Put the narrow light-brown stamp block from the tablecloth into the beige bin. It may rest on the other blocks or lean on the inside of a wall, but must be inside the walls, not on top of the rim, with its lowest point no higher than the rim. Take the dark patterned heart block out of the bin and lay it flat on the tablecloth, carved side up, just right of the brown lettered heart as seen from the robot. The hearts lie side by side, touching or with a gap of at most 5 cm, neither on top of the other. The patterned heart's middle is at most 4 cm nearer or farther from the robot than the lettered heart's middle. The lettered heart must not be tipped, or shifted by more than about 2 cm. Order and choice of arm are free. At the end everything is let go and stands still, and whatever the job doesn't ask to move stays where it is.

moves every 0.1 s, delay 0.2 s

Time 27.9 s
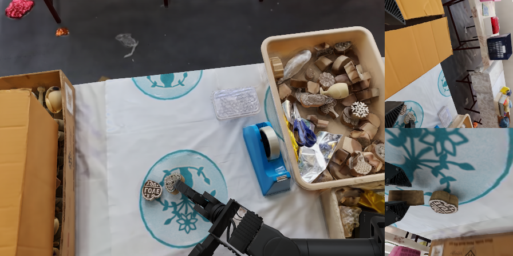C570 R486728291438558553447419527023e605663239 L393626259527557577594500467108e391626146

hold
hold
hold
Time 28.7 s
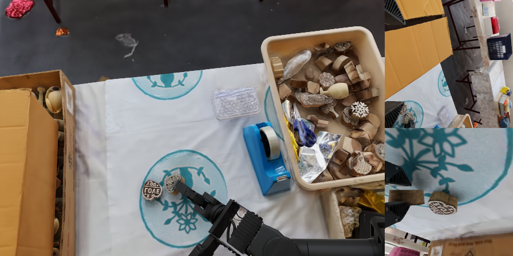C570 R486729290438558552447420527035e605663238 L393626259527557577594500467108e391626146

R505500496
R507499494
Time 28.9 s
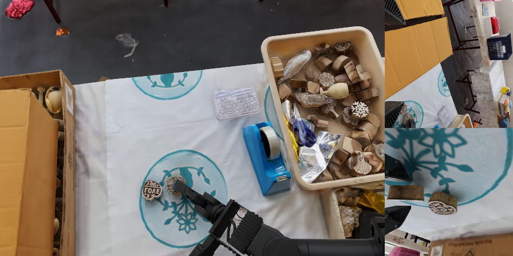C570 R487729290438559552447420527040e605663238 L393626259527557577594500467108e391626146

R509500493
R509500493
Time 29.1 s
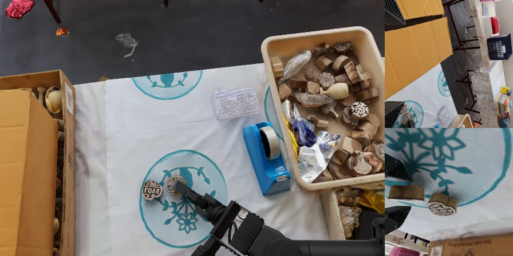C570 R488729289438559552447420527041e606663238 L393626259527557577594500467108e391626146

R509500493
R508499493
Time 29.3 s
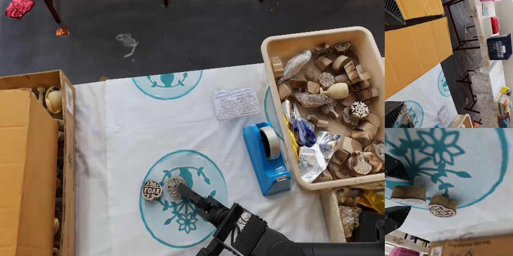C570 R489729288438559552447420527041e608662237 L393626259527557577594500467108e391626146

R508497494
R508496495
